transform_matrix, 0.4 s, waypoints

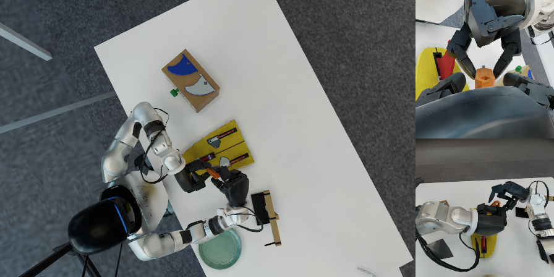R 285 -18 222, -52 71 -48, 27 67 70, 47, tips -25 54 123, -26 116 124, -53 48 55. L 276 -1 209, 95 -9 -29, -28 -66 -70, 22, tips 24 67 121, 28 106 118, 58 47 55. Camera 298 64 1049, 2 4 -100, 92 -40 0
right matrix: -0.812 0.265 -0.520 0.285 -0.235 0.667 0.707 -0.018 0.534 0.697 -0.479 0.222; gripper: 0.047; thumb: -0.025 0.054 0.123; index: -0.026 0.116 0.124; middle: -0.053 0.048 0.055
left matrix: 0.126 -0.277 0.952 0.276 -0.748 -0.658 -0.092 -0.001 0.652 -0.700 -0.291 0.209; gripper: 0.022; thumb: 0.024 0.067 0.121; index: 0.028 0.106 0.118; middle: 0.058 0.047 0.055

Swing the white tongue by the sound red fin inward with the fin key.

right matrix: -0.810 0.267 -0.521 0.286 -0.234 0.668 0.706 -0.017 0.537 0.694 -0.479 0.221; gripper: 0.001; thumb: -0.024 0.059 0.122; index: -0.025 0.111 0.123
left matrix: 0.124 -0.276 0.953 0.276 -0.746 -0.659 -0.094 0.000 0.654 -0.700 -0.287 0.209; gripper: 0.000
